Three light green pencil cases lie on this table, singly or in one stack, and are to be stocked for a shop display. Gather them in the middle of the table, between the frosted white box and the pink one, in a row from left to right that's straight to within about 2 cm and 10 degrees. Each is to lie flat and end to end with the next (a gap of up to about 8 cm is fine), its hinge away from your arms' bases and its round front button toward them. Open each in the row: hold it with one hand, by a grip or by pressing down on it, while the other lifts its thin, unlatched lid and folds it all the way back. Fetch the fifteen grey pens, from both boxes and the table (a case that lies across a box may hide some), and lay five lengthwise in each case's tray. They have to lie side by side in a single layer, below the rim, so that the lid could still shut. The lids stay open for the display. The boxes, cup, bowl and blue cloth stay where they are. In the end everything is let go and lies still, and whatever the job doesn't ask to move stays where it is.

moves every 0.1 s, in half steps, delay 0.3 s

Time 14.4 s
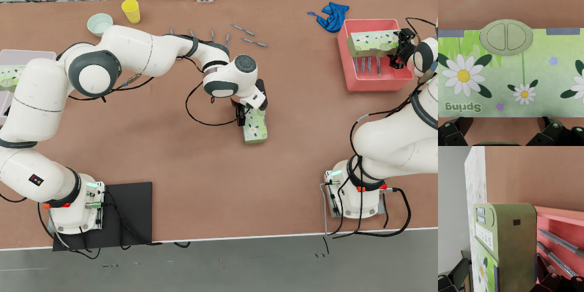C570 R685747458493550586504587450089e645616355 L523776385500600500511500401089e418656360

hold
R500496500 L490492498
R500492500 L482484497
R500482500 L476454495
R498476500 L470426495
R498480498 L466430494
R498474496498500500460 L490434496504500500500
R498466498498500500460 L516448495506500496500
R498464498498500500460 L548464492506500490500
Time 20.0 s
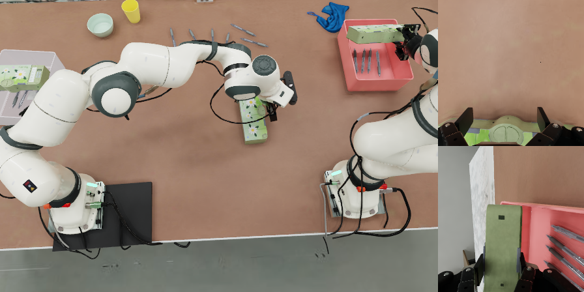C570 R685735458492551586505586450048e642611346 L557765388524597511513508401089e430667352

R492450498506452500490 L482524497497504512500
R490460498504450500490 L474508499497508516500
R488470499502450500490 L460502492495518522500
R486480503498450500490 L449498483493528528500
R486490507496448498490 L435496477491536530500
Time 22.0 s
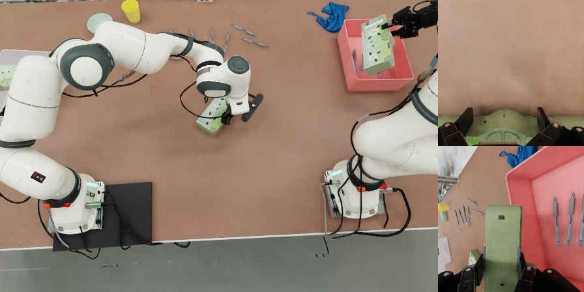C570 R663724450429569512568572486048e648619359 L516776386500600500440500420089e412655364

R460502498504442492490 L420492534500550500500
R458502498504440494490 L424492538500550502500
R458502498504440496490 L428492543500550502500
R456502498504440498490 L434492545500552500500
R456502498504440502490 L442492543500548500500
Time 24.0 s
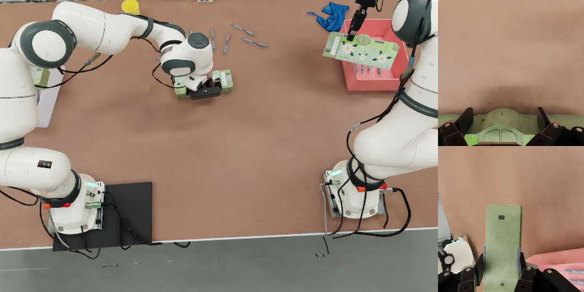C570 R628724441479577440530563571048e632628373 L487775408500600501401500485089e389649372

R488500499498474508490
R484500499498474508490
R480500499498472506490
R480500499498476506490
R486500501498482506490 L504502498
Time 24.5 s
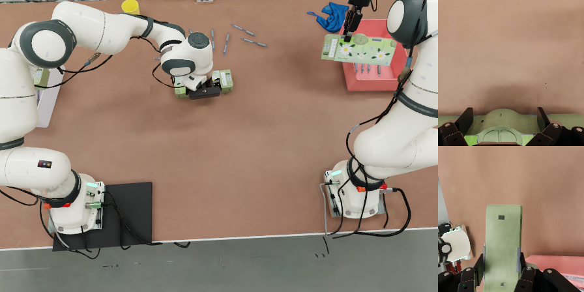C570 R625724440488577438519563575048e629628374 L486775408499600500401500487089e389649372

R494498502496486506490 L504502498
R500498502496490506490 L504502498
R502498502498492508490 L504502500
R502500504498492508490
R502502504498494506490
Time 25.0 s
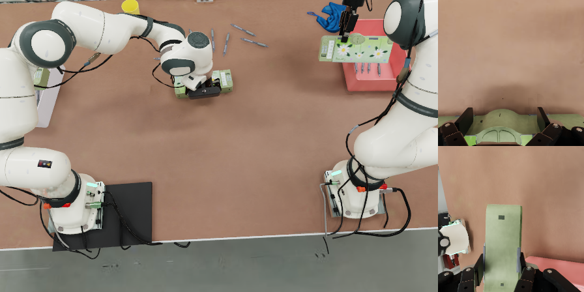C570 R622724440492577437514563576048e627628374 L486775408499600500401499487089e389649372

hold
hold
hold
hold
hold
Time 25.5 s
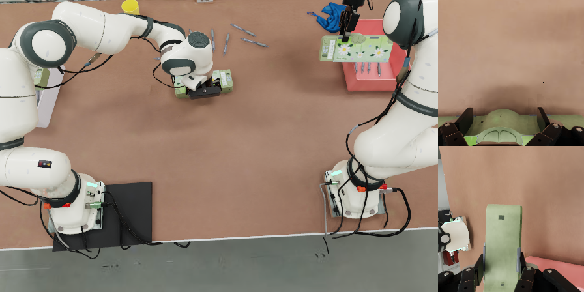C570 R623724440492576436510564576048e627629375 L486776408500600500401500487089e389650373

R498496498
hold
hold
hold
hold
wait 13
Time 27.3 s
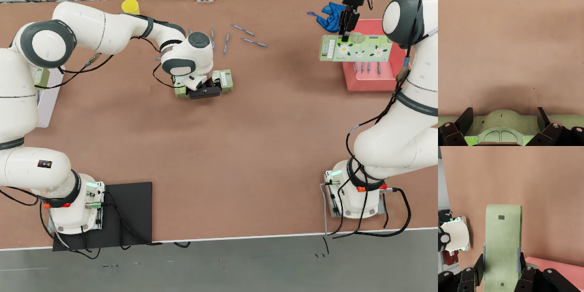C570 R622724440492576436509565576048e628630375 L487776408500600500401500487089e389650373

R500502496
R484502493500484500490 L500492492
R469502488500468500490 L501484482
R455502486500454500490 L501454478
R445500485500446502490 L499426474
R459500488500458502490 L493430480
R464500490500458504490 L464424490502496502500
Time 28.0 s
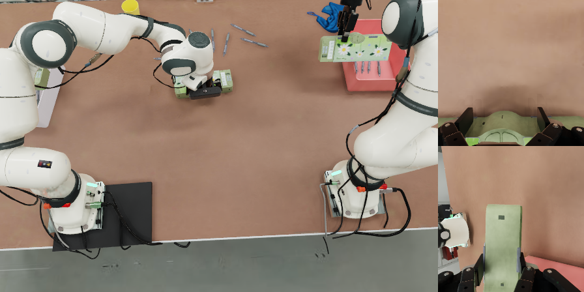C570 R620724439500576435502565576048e625630375 L488775407500600499401500487089e389649372

R468502490500456504490 L434428495498492502500
R472502493500454506490 L404440497494488502500
R468504492500456506490 L384450498492484502500
R468504494502460506490 L376460498490482502500
R478506499502470504490 L400472491494486502500
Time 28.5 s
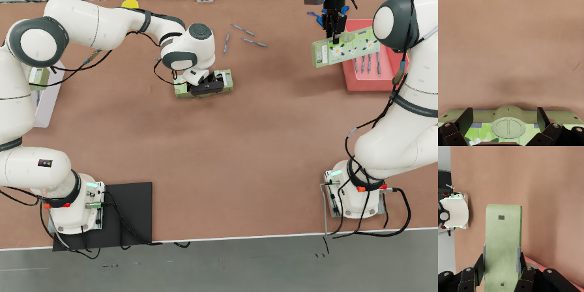C570 R611724437518575437482566573048e619629373 L487763406501600496402500483089e385643369

R482506499502470504490 L404476489494486504500
R482508499502468506490 L405478485492484504500
R478510501502464506490 L397476487492482506500
R480510501502472506490 L410478490494486506500
R478510499502470504490 L404476493494486506500
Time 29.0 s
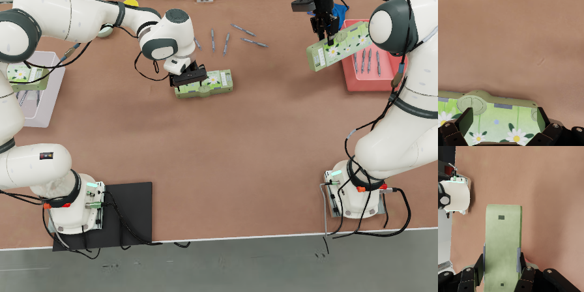C570 R606724435531575442468566568048e615627371 L470758408501599489404498471089e373636367

R478510499500468504490 L400476491494484506500
R476510499500464504490 L390474491492482506500
R480510501500470506490 L406478491496486506500
R478512501500470506490 L402478491496486508500
R480512501500468506490 L400478489494484508500
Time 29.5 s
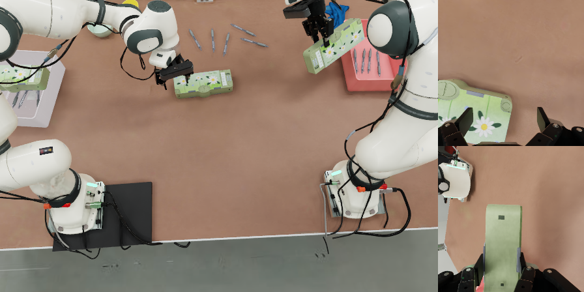C570 R602725434539575447457566562048e613626369 L457755409502598482408495462089e366633364

R478512501502464504490 L394476489492482510500
R482512501502470504490 L410480492496486508500
R478512499500470504490 L404480493496486510500
R478512499500468504490 L402480491494484510500
R478514501500464504490 L392478491491482512500
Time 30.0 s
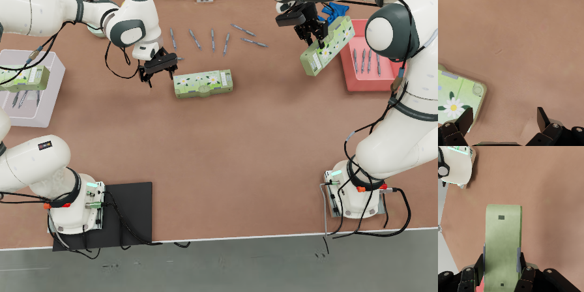C570 R597726433548575455447566553048e610625367 L442752410502597475412490453089e358629360

R482512501500470504490 L410482492496486510500
R480514499500470504490 L406482491496486510500
R480514501498468504490 L402482489494484510500
R478516503498464504490 L392478491491482512500
R482514503498470504490 L410482492495486512500
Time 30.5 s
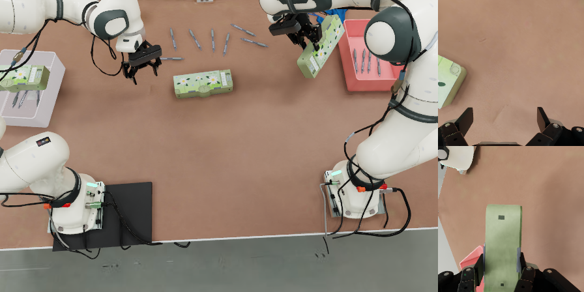C570 R593728432555575464439566544048e608623364 L428749411503595469418484445089e352626356

R480514501500468504490 L406482493495486512500
R478516501500466502490 L406480493493486514500
R476516501500464502490 L396478493491482514500
R480512501498470502490 L412480498493486512500
R480514501498470502490 L408478503493486512500
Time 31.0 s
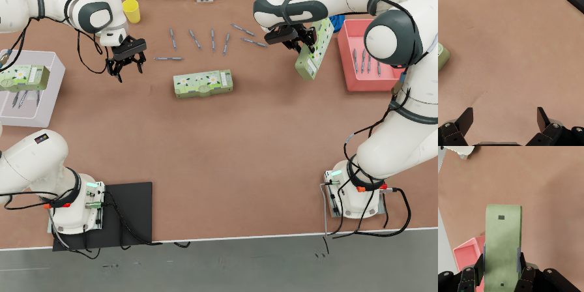C570 R589731431562574475432567531048e606622362 L412746412503592462425477438089e348624352

R480514503498468502490 L402478503493484514500
R478518503498464502490 L394476505491482516500
R482514503498470502490 L412478504493486514500
R482514501496470500490 L410478504493484514500
R482514501496468498490 L408476503491484514500
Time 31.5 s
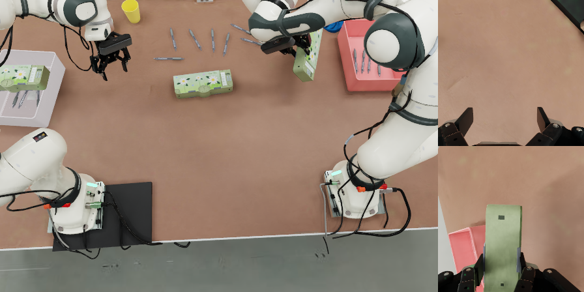C570 R585733430567573487429568518048e605621360 L397743412502590456433468433089e346623349

R478516503496464498490 L396474503491482516500
R480514503496470500490 L412478504493484512500
R480516501496470500490 L410478504493484514500
R480514503496468498490 L408478501491484514500
R480516505498464496490 L398476501489482515500
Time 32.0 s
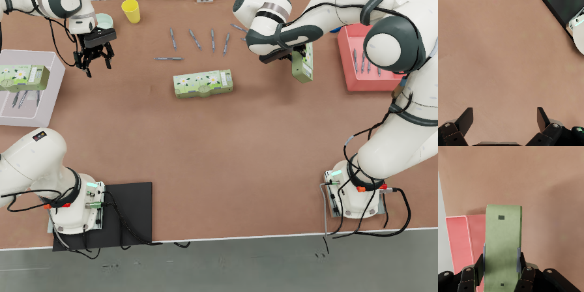C570 R582736429570571497429570507048e603621358 L384740413502587450441461430089e344623348

R482512503498472498490 L416480502491484514500
R482514501496470498490 L412480506491484516500
R482514503496468496490 L410482506491484516500
R480516503496466494490 L400482507489482517500
R482512501496472496490 L416490508491484516500
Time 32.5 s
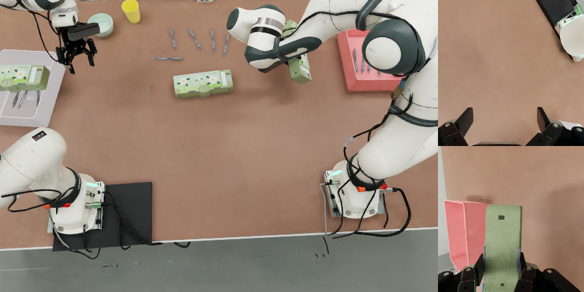C570 R579740428572568510432573494048e601621357 L368736414502583444451452427089e342624348

R482514501496472496490 L411492510491484518500
R480514503496468496490 L409494512489484519500
R480518505496466494490 L397494513487484521500
R484514503496472496490 L413498514491486520500
R484514501496472494490 L409498516489486521500
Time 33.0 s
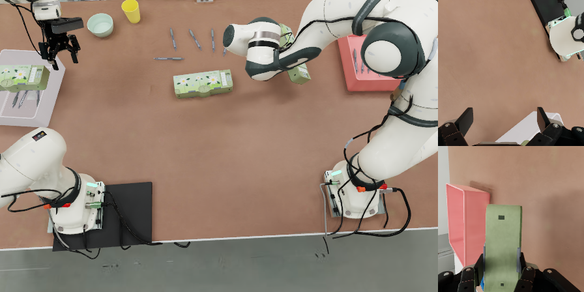C570 R576742428573565522438576482048e600621356 L354731414504579439460445426089e340626349

R482514503498470494490 L403498515489486523500
R480516503498466492490 L393494515487484525500
R482514501496472496490 L411498516489486521500
R482516499496472494490 L409496516489486521500
R482516503496470494490 L403496515489484523500
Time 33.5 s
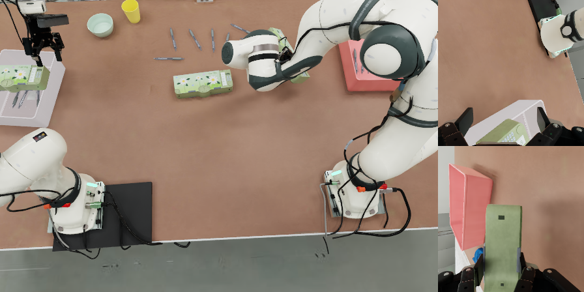C570 R574745428571561535446579473048e598621355 L339728415503575434470437428089e337630352

R482516505498466492490 L391492515487484527500
R484514501496472494490 L409496514489486523500
R484518499498468494490 L405498515489486523500
R480520501498462492490 L401500515489486525500
R482516501498466494490 L415502514491488524500
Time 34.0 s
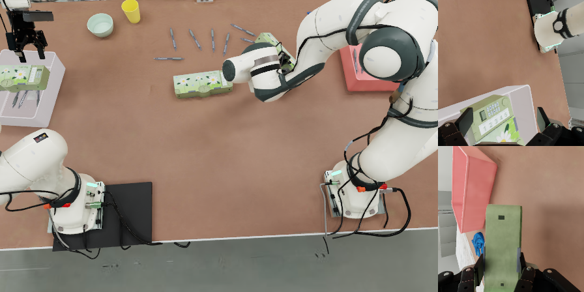C570 R572748428568557547454582466048e597621354 L326726416503571429479431430089e335635356

R484518497498462492490 L415510514491488522500
R482516499500460492490 L417514514491488522500
R486510499500468494490 L429516511491492520500
R488510497502466496490 L435524511493492518500
R488508499502464496490 L441530509493494518500
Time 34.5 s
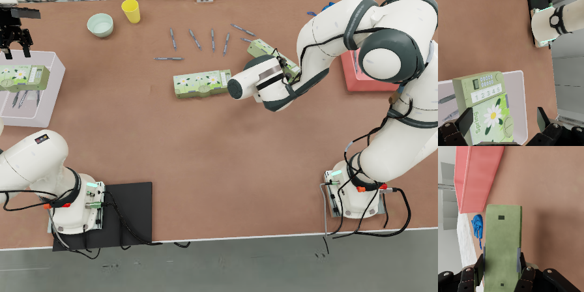C570 R569752428558553562470585457048e596621353 L313724417503566425490426434089e333643362

R490506500502468498490 L446528507495496516500
R494506498502466498490 L448526505495496516500
R494504500502466498490 L450522504495498516500
R494504502502468500490 L452518502495498514500
R498504500500464500490 L456514502497498514500
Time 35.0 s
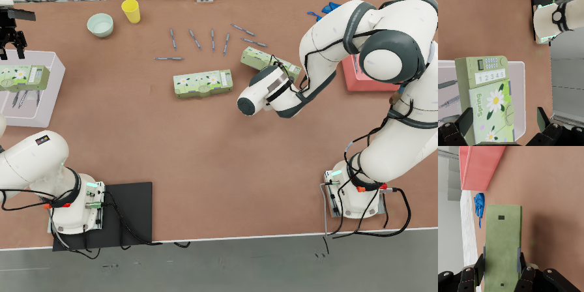C570 R567756428545549574484586452048e597620352 L307728419504564423494424436089e331649366

R496504502500458500490 L458514502497500514500
R498504502498452500490 L462510500497500512500
R502502500496450500490 L466508500497500512500
R506500500494450500490 L468506500497500512500
R508496500494452500490 L468504498497502512500
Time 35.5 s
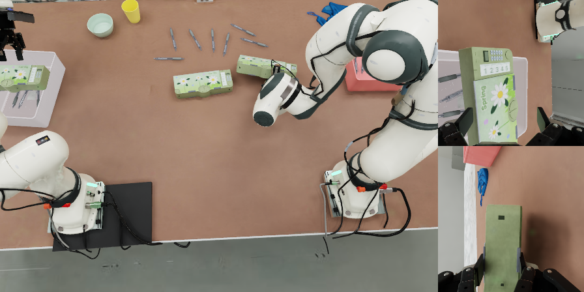C570 R565758428527548584498587451048e598619351 L304730419504564423496423436089e331652367

R508490502496468502490 L468504498497502512500
R508486502498484502490 L468504498497502512500
R502482504 L476504499498500508500
R494482504 L486504499
R494484506 L492504500
